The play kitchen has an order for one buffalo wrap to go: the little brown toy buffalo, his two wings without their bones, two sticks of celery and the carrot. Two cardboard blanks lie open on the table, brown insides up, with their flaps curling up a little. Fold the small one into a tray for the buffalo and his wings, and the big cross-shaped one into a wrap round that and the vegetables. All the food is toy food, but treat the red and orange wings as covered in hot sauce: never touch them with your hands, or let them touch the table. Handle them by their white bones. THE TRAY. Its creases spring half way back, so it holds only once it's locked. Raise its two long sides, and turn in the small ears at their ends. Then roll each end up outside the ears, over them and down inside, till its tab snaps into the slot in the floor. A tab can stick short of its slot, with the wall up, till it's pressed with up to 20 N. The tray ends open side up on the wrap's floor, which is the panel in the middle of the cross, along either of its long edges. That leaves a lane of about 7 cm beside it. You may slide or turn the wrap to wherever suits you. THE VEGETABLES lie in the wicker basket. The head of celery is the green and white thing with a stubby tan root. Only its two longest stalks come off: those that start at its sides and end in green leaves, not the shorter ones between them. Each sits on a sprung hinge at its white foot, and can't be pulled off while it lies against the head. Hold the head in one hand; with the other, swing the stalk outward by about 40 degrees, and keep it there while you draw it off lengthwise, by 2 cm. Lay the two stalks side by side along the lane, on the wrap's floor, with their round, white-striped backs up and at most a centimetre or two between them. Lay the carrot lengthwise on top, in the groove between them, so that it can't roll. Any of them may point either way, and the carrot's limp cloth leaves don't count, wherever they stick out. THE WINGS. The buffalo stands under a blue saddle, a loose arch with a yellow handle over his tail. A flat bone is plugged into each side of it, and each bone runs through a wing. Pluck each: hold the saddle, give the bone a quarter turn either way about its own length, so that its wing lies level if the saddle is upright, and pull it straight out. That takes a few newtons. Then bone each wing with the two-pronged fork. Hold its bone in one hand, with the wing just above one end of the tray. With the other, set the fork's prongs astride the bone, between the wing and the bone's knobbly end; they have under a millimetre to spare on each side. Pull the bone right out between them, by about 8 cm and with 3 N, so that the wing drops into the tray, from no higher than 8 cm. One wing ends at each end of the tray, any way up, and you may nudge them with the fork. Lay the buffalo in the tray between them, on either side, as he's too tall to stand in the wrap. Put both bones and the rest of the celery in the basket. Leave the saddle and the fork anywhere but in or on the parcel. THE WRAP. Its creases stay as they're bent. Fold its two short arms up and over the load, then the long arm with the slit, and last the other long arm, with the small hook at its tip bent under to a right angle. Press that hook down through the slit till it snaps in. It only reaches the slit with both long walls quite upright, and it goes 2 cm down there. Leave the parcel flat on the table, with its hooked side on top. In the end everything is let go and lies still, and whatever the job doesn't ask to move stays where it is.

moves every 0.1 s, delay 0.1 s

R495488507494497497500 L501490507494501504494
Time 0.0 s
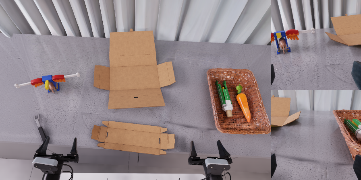C561 R571691298497513599600502502101 L426686299504508600600506496101

R490476515487495494500 L501480514488502508494
R481467521485491491500 L506472520485505511500
R476463524487487490500 L512467522486509513500
R470472524488485490500 L518473522486512513491
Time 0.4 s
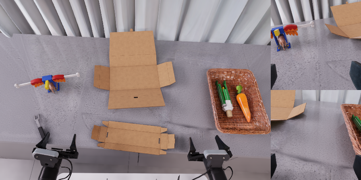C561 R568687302491528596600499510101 L427683303504523597599513493096

R467479523489483490500 L521479521487514513491
R465485519490482490500 L524485519487516511500
R463488516491480491500 L527489518488517510500
R460491511492479492500 L530492514489518509500
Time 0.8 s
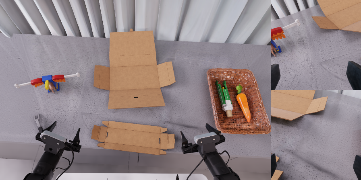C561 R557683309477544587595491529101 L434679310513540591593526475087

R457492507493477493500 L531493512490518508500
R456494502494477494500 L533496508490518507492
R455496499494476495500 L535498505491519507492
R454498495494476496500 L536499501491520506500
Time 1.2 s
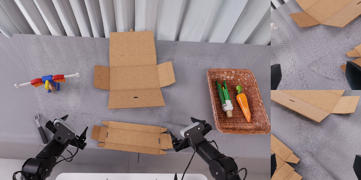C561 R544684311461556573584489553101 L442679314524554580582532453082

R454499491495475496500 L536500498491520505500
R455500489495475497500 L536501494491521504500
R455502488495476497500 L537502492491522504500
R455503486495476497500 L537502489492522503493
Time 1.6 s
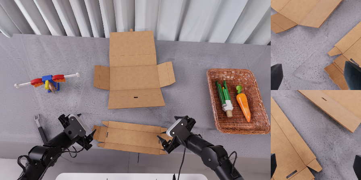C561 R530687311448564557567489573101 L452683314535566567567533433080

R456504485495475498500 L537502486492523503493
R456506483494475499500 L537503483492523502500
R455507480494474499500 L537502481491524501500
R455508478493475500500 L536502481491523500500
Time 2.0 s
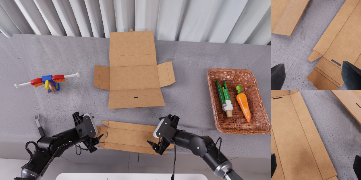C561 R518692308440570539547491588101 L462687311544575550546530416073

R456509477493475501500 L534502482492523500500
R467503480494481502500 L527499484494517499500
R480494483496488503500 L527499483494517498492
R489487486497493504500 L529500482493519498492
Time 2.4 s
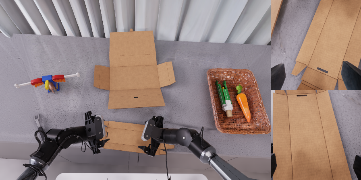C561 R507699306436574522528495596101 L470691309549580536527525407072

R492485486497494504500 L531502480492521498500
R492485486497494504500 L530501480492520497500
R493485486497495504500 L527498480492517497500
R493486486497495504500 L520494482493512496500
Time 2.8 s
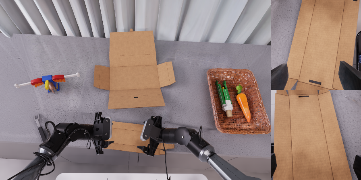C561 R506699306436574521527496596101 L476695307552583522508521403066

R493486486497495504500 L518492482493510496500
R494486486498495504500 L517492481494510495500
R494486486498495504500 L517492481493510495500
R494486486498495504500 L517492481493510495500
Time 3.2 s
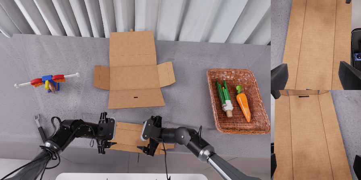C561 R506699306436574521527496596101 L479697306553584515500518402066

R494486486497495504500 L517491481493510495500
R494486486497495504500 L517490480493510495500
R494486488498496504500 L516489480494509495500
R495487490499496504500 L513488481494507495500
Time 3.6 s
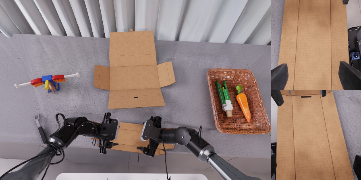C561 R506699305436574520526497597101 L482699306553584509493516401066

R495487490499496504500 L511486481494505495500
R495487490499496504500 L510485482495504495500
R496487490498497504500 L510485482495504495500
R496487490498497504500 L509485482495504495500
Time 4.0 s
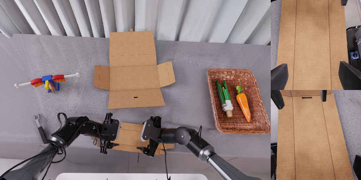C561 R506699305435574519525496597101 L483700305553584508491515402066

R496488490498497503500 L509485483495503495500
R496488490498497503500 L509485483495503495500
R496488490498497504500 L509485483494503495500
R496488490498497503500 L509485483494503495500
R496488490498497503500 L509485483495503495500
R496488490498497503500 L508486482494503495500
R496488490498497503500 L508486482494503495500
R496488490498497503500 L508486482494503495500
R496488490498497503500 L508486482494503495500
R496488490498497503500 L508486482494503495500
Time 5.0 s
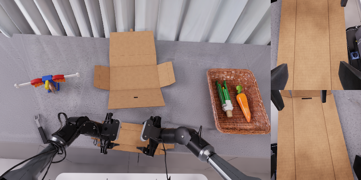C561 R505699305435573520525497597101 L483699305554584508491515402066

R496488490499497503500 L507487484495503496500
R496488490499496503500 L505490488497503497500
R497488490499496503500 L503494492498502498500
R497488490498497503500 L501496495
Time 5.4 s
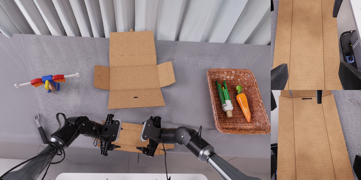C561 R505699305435573519525497597101 L485697303556583504490512401066

R497488490498497503500 L501496495
R497488490498497503500 L501496496
R497488490498497503500 L501497496
R497488490499497503500 L501497496
R497491492499497503500 L501496496
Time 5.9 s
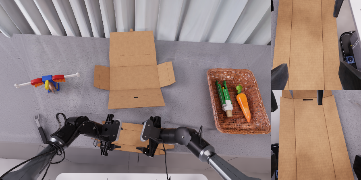C561 R505698304434573519524497597101 L485697302557582504490512401066

R498494495 L501497496
R498496496 L501497496
R498496496 L501497496
R498496497 L501497496
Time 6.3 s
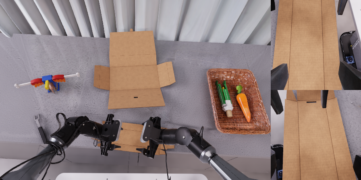C561 R505697303433572518523497597101 L485697302557582504490512401066

R498496497 L501497496
R498496496 L500497496
R498496496 L500498497
R498496497 L500498499
R498496497
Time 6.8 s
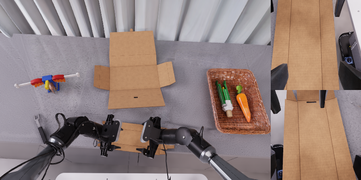C561 R505697303433572518523497597101 L485696302557582503489511401066

R498496497
R498496496
R498496496
R498496497
R498496497
R498496496
R498496496
R498496497
R498496497
R498496496
R498496496
R498496496
R498496497
R498496497
R499497497
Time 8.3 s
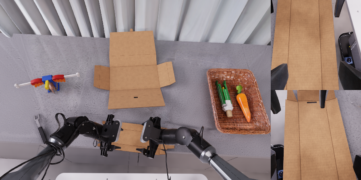C561 R505696303433572517523498597101 L485696301557582502489511401066

R499497498
R499497498
R499498498
R499498498
R494501500494496503500 L507507496498501500500
R490505502490493505500 L514514492496502500500
R487508505486491507500 L518520490494503501500
R487509505485490507500 L519525489492502501500
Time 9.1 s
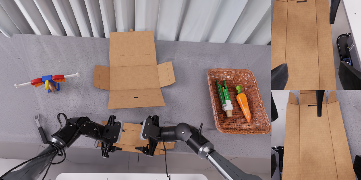C561 R503697304430571511519503598101 L488697300558582500487509401066

R490508511487492507500 L515526491493502501500
R493506516490493506500 L512524492494501501500
R496508512493495505500 L508522494496501502500
R497508505495496504500 L504521495497501502500
